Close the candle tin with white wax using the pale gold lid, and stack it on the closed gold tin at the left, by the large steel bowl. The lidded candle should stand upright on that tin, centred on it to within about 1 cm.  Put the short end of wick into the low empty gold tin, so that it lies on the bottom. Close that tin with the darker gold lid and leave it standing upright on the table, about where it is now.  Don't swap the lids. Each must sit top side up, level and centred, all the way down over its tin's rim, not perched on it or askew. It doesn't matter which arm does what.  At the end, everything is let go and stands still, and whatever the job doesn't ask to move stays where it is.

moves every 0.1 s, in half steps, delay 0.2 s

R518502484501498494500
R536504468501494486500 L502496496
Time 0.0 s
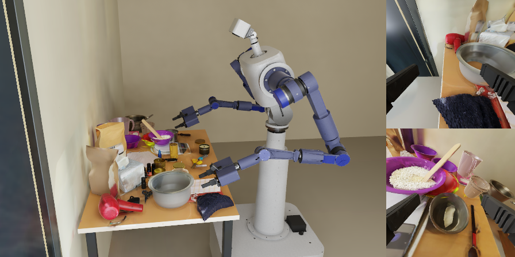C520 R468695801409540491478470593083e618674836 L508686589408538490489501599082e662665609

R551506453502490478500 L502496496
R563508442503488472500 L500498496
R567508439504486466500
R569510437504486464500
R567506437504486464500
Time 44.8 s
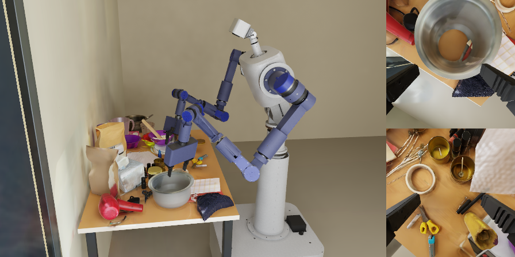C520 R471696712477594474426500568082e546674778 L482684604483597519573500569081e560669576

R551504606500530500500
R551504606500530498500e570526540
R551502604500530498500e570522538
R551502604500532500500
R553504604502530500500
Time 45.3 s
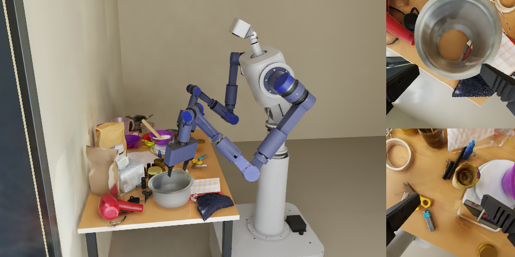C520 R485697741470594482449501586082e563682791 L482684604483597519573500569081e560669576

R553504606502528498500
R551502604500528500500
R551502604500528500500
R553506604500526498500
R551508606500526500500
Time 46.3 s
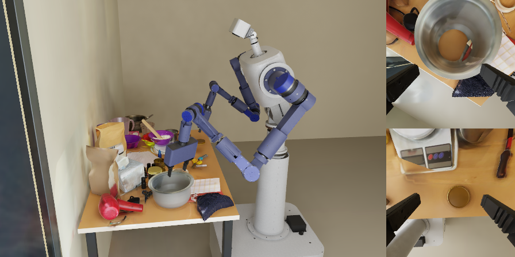C520 R510705794466594499497500600082e604683814 L482684604483597519573500569081e560669576

R507528507
R502514504
R502504500
hold
hold
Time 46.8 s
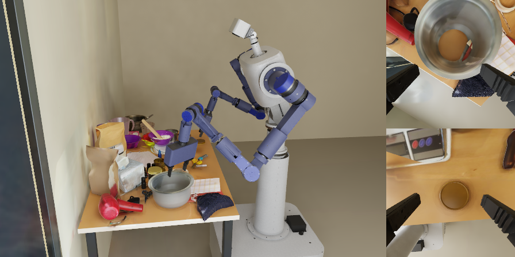C520 R511712796466594500499500600082e612681817 L482684604483597519573500569081e560669576

R498512504
R497522508
R497530508
R497536508
R500536504
R500534502
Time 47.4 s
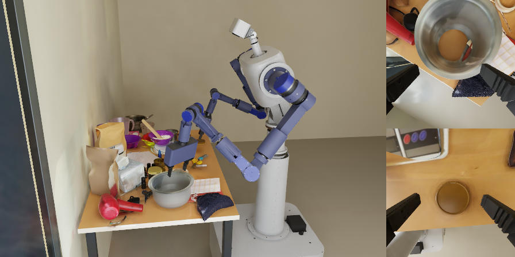C520 R510717797466594500499500600082e614680817 L482684604483597519573500569081e560669576

R502530500
R502524500
R500518500
R500512500
R500506498500500500494
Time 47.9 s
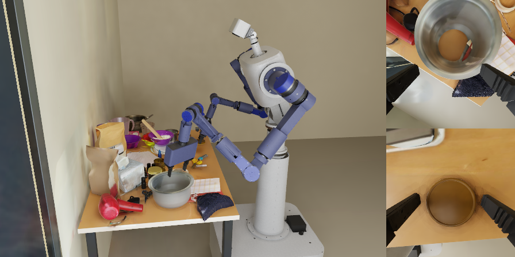C520 R510725798466594500499500600082e617679818 L482684604483597519573500569081e560669576

R500502498500500500494
R500500500500500500489e497500510
R500500500500500500489e497500510
R500500500500500500489
R500500500500500500489
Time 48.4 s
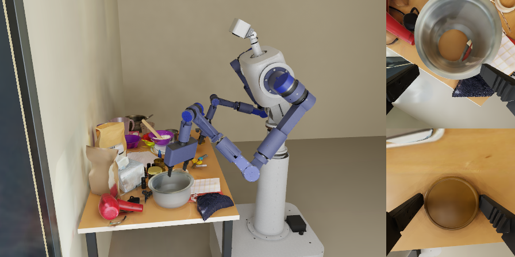C520 R510726798466594500499500600071e617678818 L482684604483597519573500569081e560669576

R500500500500500500494
R500500500500500500494
R500476500500500500494
R500452500500500500504
R500434500
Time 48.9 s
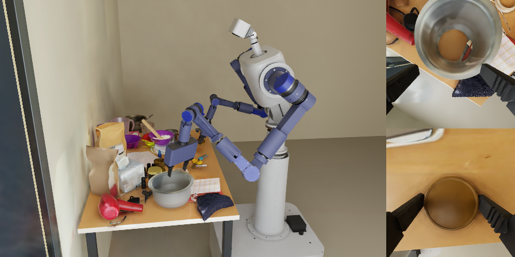C520 R511725797467594499499500600069e616679819 L482684604483597519573500569081e560669576

R500420500
R498428502
R498440502
R498466500
R498492500
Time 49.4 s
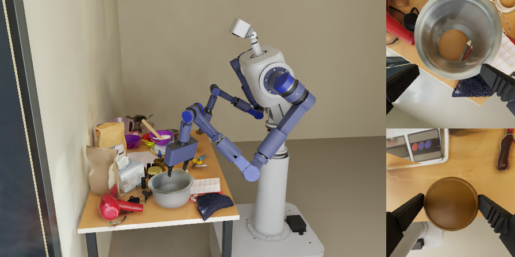C520 R511708798466594499499500600069e609681819 L482684604483597519573500569081e560669576

hold
hold
R498480498
R498458496
R487460468
R478470447504494502500e421512487
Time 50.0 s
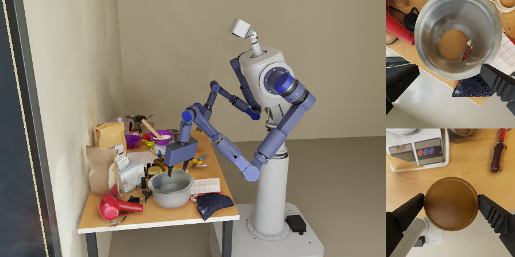C520 R511702797466594499500501600069e603683819 L482684604483597519573500569081e560669576

R469482416
R464492404500500504500
R463494395499500506500
R461496393
R461498391500500504500
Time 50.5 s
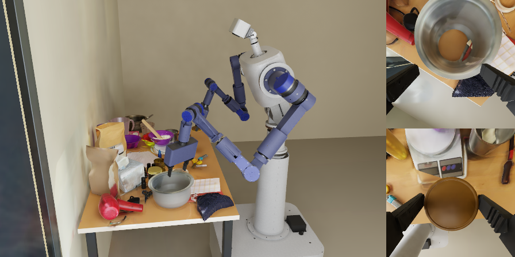C520 R503697779464593500499499600069e583685817 L482684604483597519573500569081e560669576

R463498391499500506500
R463498395499498506500
R463496393499498506500
R463496393
R463498395499500506500
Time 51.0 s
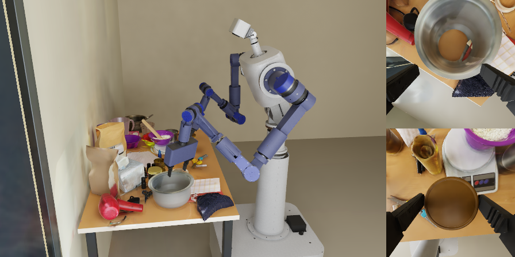C520 R492697747460592500499499600069e571684794 L482684604483597519573500569081e560669576

R461498395499500506500
R463498393500498504500
R463496393499498506500
R463496395
R463496395500500504500
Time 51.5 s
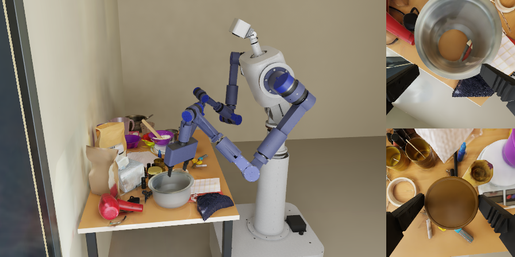C520 R483697721456590500499500600069e564678776 L482684604483597519573500569081e560669576

R463496393499500506500e480458423
R463502395e478454427
R465508396500500504500
R471528416
R477546433500498504500
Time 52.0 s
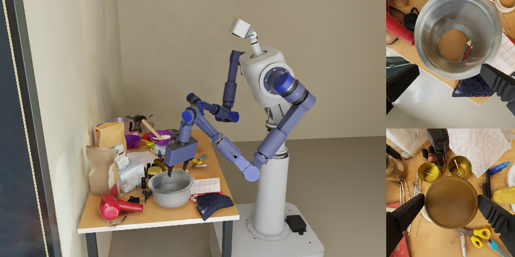C520 R473698693453588500499500600069e557668757 L482684604483597519573500569081e560669576

R486552460
R494552481e481496506
R495540491e479500512
R496526496
R498512498
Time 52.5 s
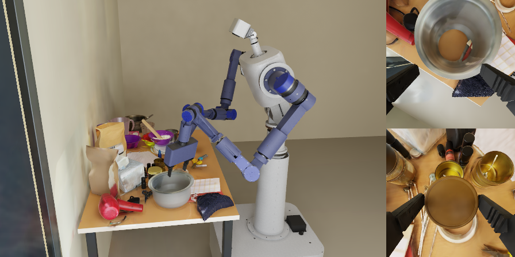C520 R468711680451587499499500600069e552663751 L482684604483597519573500569081e560669576

hold
hold
hold
R482504496
R465506490
R460508494
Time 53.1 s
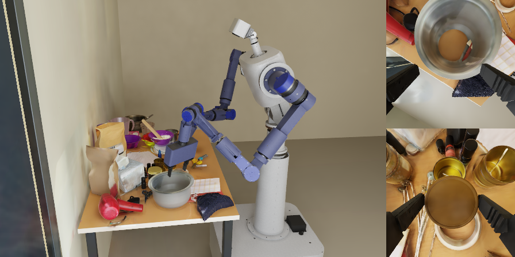C520 R468712679451587499498500600069e551662752 L482684604483597519573500569081e560669576

R462510498
R468512501
R472512499e465484504
R478510500e467486507
R482506502
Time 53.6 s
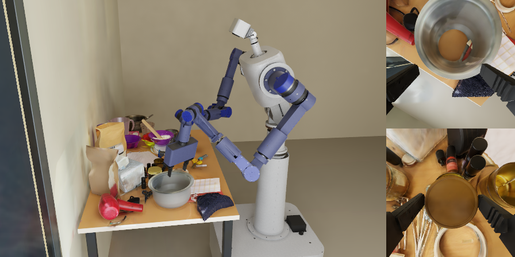C520 R458715678451587499499500600069e545658750 L482684604483597519573500569081e560669576

R488506501
R490504501
R492504499500500498500
R494504499501500494500
R496506500501500488500e470476497
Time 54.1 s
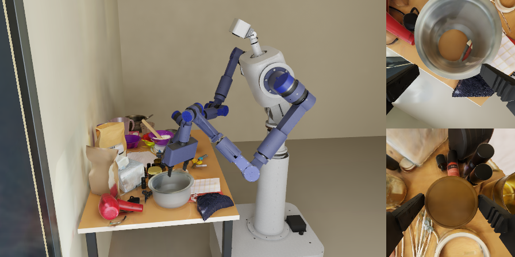C520 R455717678451587499498500600069e540656750 L482684604483597519573500569081e560669576

R498506500500500484500e464470496
R498504502500500484500
R500506502502502484500
R500506500501502490500
R502504498499500494500
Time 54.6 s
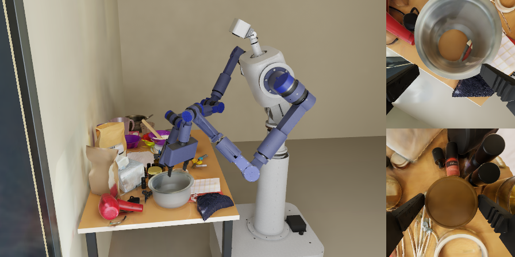C520 R454719678462592500499500600069e534650749 L482684604483597519573500569081e560669576

R500502500500498496514
R500502502500500500514
R500500500500500500506
Re494496503
hold
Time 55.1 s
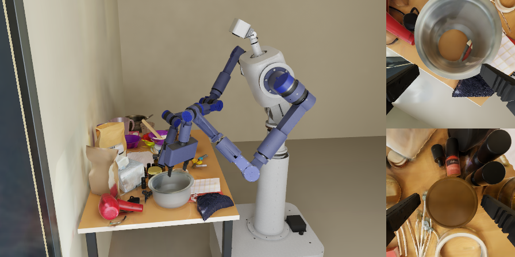C520 R453719678466594500499500600082e532647748 L482684604483597519573500569081e560669576

hold
hold
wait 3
R502478500
R502456500
R501436508
